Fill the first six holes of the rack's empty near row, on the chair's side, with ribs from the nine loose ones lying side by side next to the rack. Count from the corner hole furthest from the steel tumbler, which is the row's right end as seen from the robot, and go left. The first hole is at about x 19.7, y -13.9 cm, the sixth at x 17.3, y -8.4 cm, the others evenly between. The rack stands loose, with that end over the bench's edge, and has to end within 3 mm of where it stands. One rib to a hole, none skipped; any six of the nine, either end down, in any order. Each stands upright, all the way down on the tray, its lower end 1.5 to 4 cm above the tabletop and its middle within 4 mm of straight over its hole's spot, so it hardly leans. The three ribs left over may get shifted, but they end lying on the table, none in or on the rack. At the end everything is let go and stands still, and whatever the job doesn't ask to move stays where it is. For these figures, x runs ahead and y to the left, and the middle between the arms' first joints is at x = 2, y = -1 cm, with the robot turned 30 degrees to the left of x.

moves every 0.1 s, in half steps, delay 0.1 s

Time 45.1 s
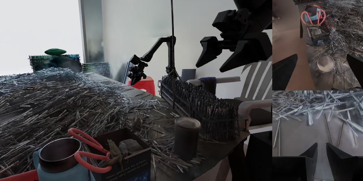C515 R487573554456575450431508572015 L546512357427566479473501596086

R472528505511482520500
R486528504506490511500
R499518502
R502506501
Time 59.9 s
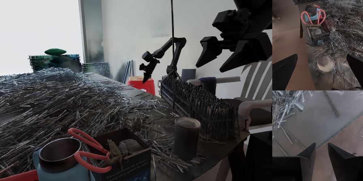C515 R505569557448580470486527595021 L546512357427566479473501596086

R412522525540464543500
R433526522533472532500
R449530519527478526500
R471532512517488514500
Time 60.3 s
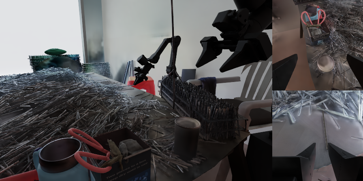C515 R492575561438574474464503593021 L546512357427566479473501596086

R486530507509494508500
R496516502
R497504500
hold
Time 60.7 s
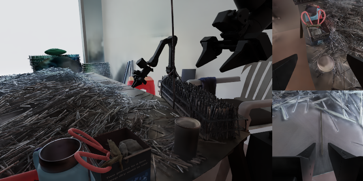C515 R491578561437573475463500593021 L546512357427566479473501596086

hold
R497502500
R494504500
R494504500
R494504500
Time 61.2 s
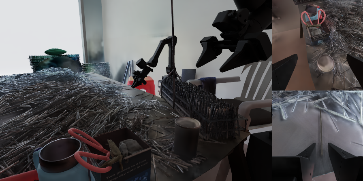C515 R491579561437573475463500593021 L546512357427566479473501596086

R496504499
R496506499
R497504500
R497504500
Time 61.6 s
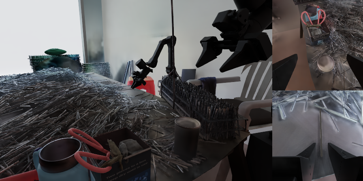C515 R490580561437573475463500593021 L546512357427566479473501596086

R497506500
R500508500
R500508500
R500500500
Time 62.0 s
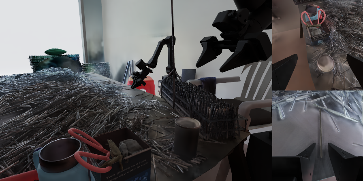C515 R489581561436572475463500593021 L546512357427566479473501596086

R500500500
hold
hold
R502502501500500500480
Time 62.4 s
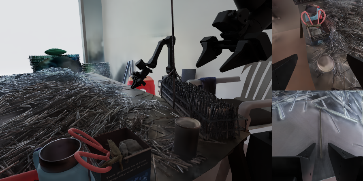C515 R489581561436573475463500593014 L546512357427566479473501596086

R500498500500500500480
R503502500500500500493
hold
R500486500
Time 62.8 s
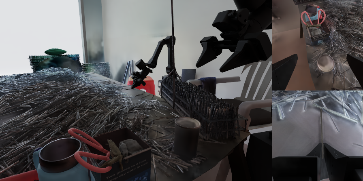C515 R489581561436572475463499593001 L546512357427566479473501596086

R500468500
R500440500
R500420500
R499424502
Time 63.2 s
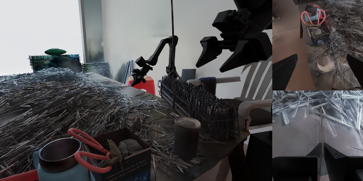C515 R490569561436573475463500593001 L546512357427566479473501596086

R502440501
R500468500
R498488499
hold
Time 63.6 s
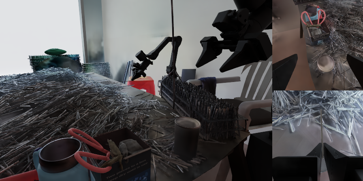C515 R490564561436573475463500593001 L546512357427566479473501596086

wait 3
R508494497494506495500
R519492493486510488500
R537488487476520476500
R550482482468528470500
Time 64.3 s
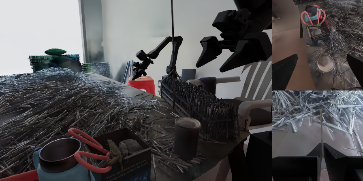C515 R495562559442577473473513595001 L546512357427566479473501596086

R571476477460538460500
R583472474457546455500
R592468474458550450500
R593468472460552449500
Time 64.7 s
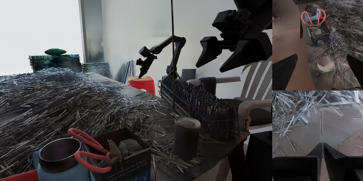C515 R509557554455583468507539592001 L546512357427566479473501596086

R594468471462554446500
R594468471465554446500
R592466471468554446500
R592468471472554444500
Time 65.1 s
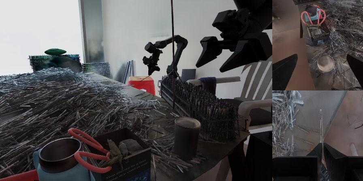C515 R530549548476589461561545565001 L546512357427566479473501596086

R592468471475556441500
R593468472479556439500
R592464474482556439500
R593462475486554437500
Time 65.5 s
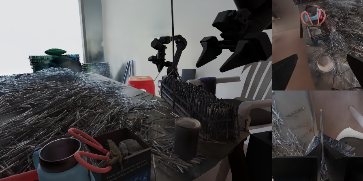C515 R548542542496590456594518529001 L546512357427566479473501596086

R595458473487550439500
R597456473489548440500
R580452463477524462500
R560450452465504485500
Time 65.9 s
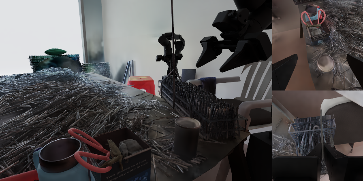C515 R564534537512584447599487502001 L546512357427566479473501596086

R532466451465486510500
R513484458471482518500
R503502469484486515500
R504508477492492509500
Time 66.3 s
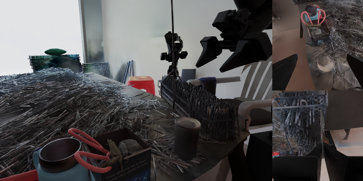C515 R568530528511573432599498515001 L546512357427566479473501596086

R502506489
R500502494
hold
hold
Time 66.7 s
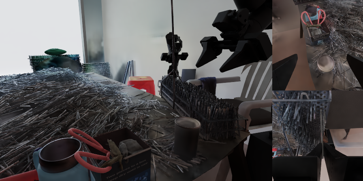C515 R568531526511572432599499516001 L546512357427566479473501596086

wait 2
R504502501
R507504501
R508504499
R508504499
R507504501
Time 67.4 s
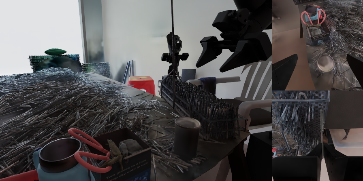C515 R570531526511573432599499516001 L546512357427566479473501596086

R504504501
R506504500
R507504501
R507506501
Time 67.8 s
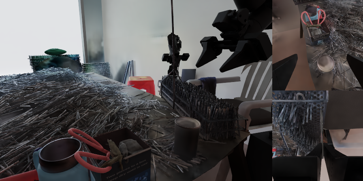C515 R571532526511573432599500516001 L546512357427566479473501596086

R503508500
R502510501
R500510500
R500510500
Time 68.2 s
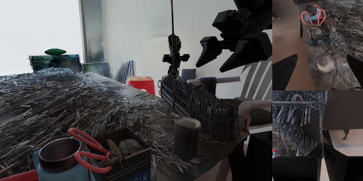C515 R571533526511573432599500516001 L546512357427566479473501596086

R499510502
R499510502
R500510500
R501506498
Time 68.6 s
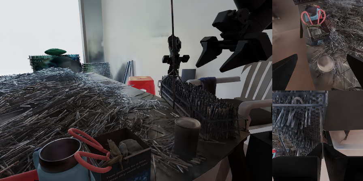C515 R571535526511573432599499515001 L546512357427566479473501596086

hold
hold
hold
R502508501
R500518503
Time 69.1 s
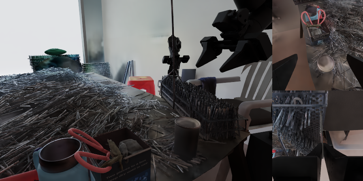C515 R571536526511573432599499516001 L546512357427566479473501596086

R500532503497500500500
R502540501
R502546501
R500542500
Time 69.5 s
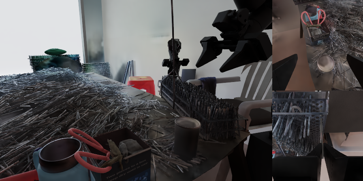C515 R571544527511572431599500515001 L546512357427566479473501596086

R500540500
R500536500
R500526500
R500520500
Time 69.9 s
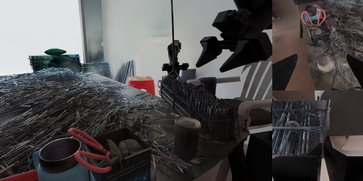C515 R571550527511572431599500515001 L546512357427566479473501596086

R500512500
R499508502
R502502501500500500516
R500502500500500500516
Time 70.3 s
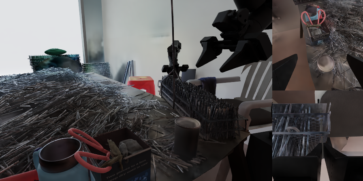C515 R571552527511572431599500515011 L546512357427566479473501596086

R500502500500500500513
hold
hold
hold
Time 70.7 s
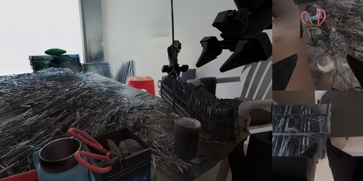C515 R571552527511572431599500515015 L546512357427566479473501596086

hold
R499492510503496503500
R500484521503492505500
R505488536508478515500
R509502548513464522500
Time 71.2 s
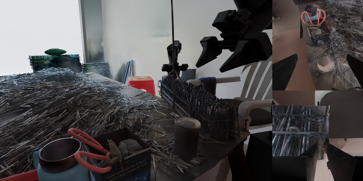C515 R571550531512574434598503522015 L546512357427566479473501596086

R499518552517448536500
R489526549514438544500
R459534541514438554500
R431534530510442559500
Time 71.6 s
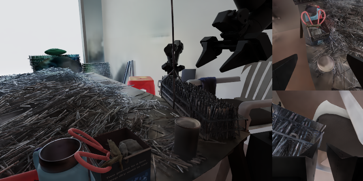C515 R569554541515584447577524559015 L546512357427566479473501596086

R408534521506446561500
R396534516507448559500
R390534511504448556506
R390532508501446557506
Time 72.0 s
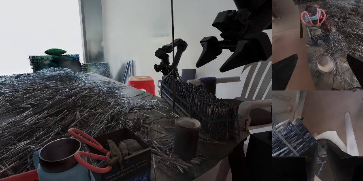C515 R547562545496588452529547583019 L546512357427566479473501596086

R395530505500442555500
R401530501501440557500
R410528494504442559500
R417526489506442561500
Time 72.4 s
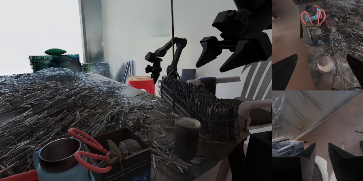C515 R530568545485584448480549585021 L546512357427566479473501596086

R426520481510446562500
R432516478513450564500
R447512470515458558500
R455512472517464554500
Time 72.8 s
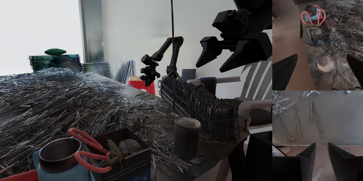C515 R515573540468578447433521571021 L546512357427566479473501596086

R470512471513472543500
R477518478511478536500
R486520485506488524500
R494524492504494511500
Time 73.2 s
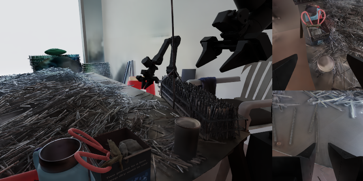C515 R511576536459574446421501561021 L546512357427566479473501596086

R498516499
R500506500
hold
hold
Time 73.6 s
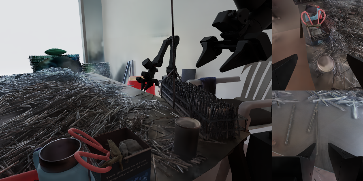C515 R511578536459574446421500561021 L546512357427566479473501596086

R499500502502500494500
R495498503506500487500
R486492501509504474500
R482490500513508464500
R484492497524518454500
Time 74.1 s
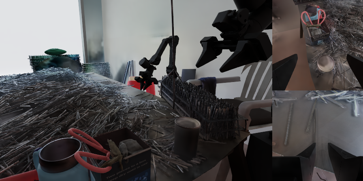C515 R509577536470583452423509563021 L546512357427566479473501596086

R489496491530526450500
R499502486540520460500
R509506484543512469500
R513506485540498482500
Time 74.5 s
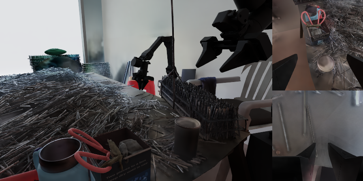C515 R509577534491597479435510575021 L546512357427566479473501596086

R513506488533492489500
R508506491522492496500
R505504494514492499500
R501502498507496501500
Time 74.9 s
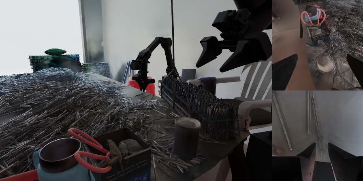C515 R511578532497600497432501573021 L546512357427566479473501596086

hold
hold
hold
hold
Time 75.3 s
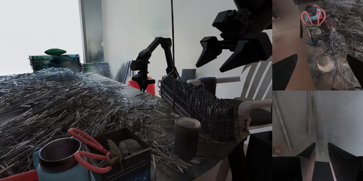C515 R511578532497600497431500573021 L546512357427566479473501596086

R497500497500496500500
R497502495500492500500
R495502493500494500500
R498504496500494500500
R497504495500494500500
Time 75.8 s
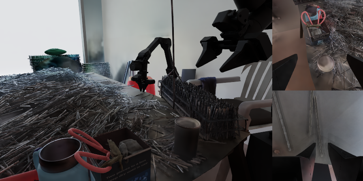C515 R510578532497600497429500570021 L546512357427566479473501596086

R498506496500494500500
R497506495500494500500
R498506496
R498506499
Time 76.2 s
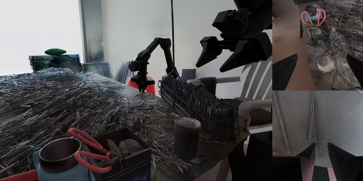C515 R509580531497600497427500568021 L546512357427566479473501596086

R498506499
R500508500
R501508498
R501508498
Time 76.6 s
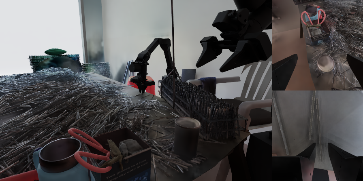C515 R509581531497600497426500568021 L546512357427566479473501596086

R500508500
R502510501
R500500500
hold
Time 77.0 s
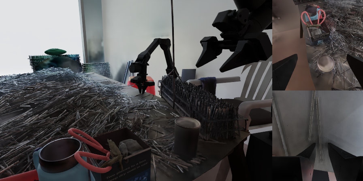C515 R509581531497600497426500568021 L546512357427566479473501596086

hold
hold
R501502498499500502488
R500502500500500500488
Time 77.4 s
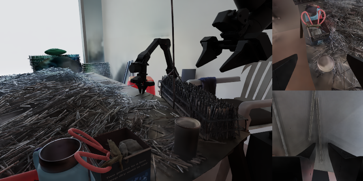C515 R509581530497600496426500568007 L546512357427566479473501596086

hold
hold
R500500500499500502494
R502500501500500500494
